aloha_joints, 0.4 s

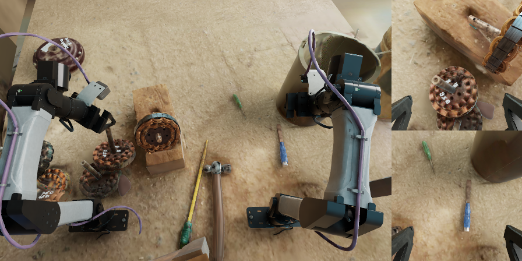R joints -14 74 90 -78 -7 -12, 276 -360 318, 49 0 -87, -1 -100 0, 90. L joints 0 76 86 -77 17 31, 279 263 288, 36 -29 -88, -57 -82 4, 90. Camera -119 -30 904, 48 -1 -88, -2 -100 -1
[0.004, 1.330, 1.498, -1.347, 0.300, 0.541, 1.00, -0.244, 1.287, 1.571, -1.353, -0.115, -0.204, 1.00]

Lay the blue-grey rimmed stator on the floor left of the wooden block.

[-0.112, 1.428, 1.507, -1.318, 0.451, 0.789, 1.00, -0.244, 1.287, 1.571, -1.353, -0.115, -0.204, 1.00]
